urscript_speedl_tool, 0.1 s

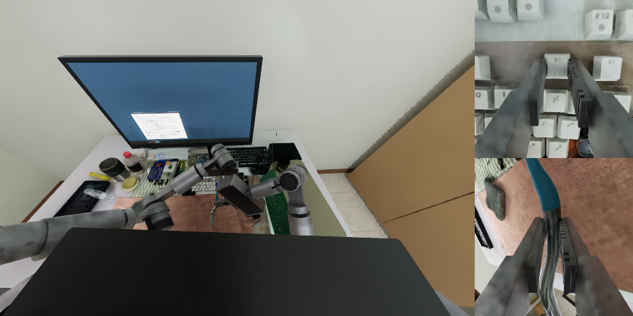R -73 515 208, -68 73 10, 68 68 -27, 10. L -71 650 411, -1 98 22, 100 0 6, 16. Base. Head 0 50. Camera 666, 1 75 66, 100 -1 0

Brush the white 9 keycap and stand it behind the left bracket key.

speedl(in_tool([0.000, 0.000, 0.000, 0.00, 0.00, 0.00]), a=5) # right
rq_move(255) # right
speedl(in_tool([0.001, -0.004, -0.001, 0.01, -0.02, -0.01]), a=5) # left
rq_move(169) # left
set_base([0.000, 0.000, -0.01])
set_head([0.00, 0.00])
